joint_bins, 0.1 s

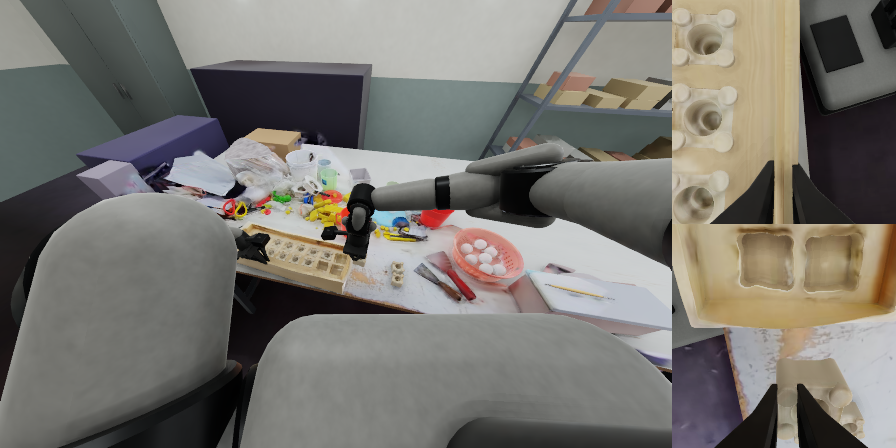R joints -66 17 -84 -91 57 68 -7, 416 -8 145, 1 0 -100, 96 -29 1, 10. L joints -24 52 -30 -64 -1 -37 -80, 443 309 82, -18 -54 -82, -95 30 1, 9. Torso joints 695. Base. Camera 63 58 664, 70 -1 -72, -1 -100 0

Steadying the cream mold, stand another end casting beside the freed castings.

125 141 122 122 122 120 122 0 128 128 128 128 128 128 128 0 128 128 128 128
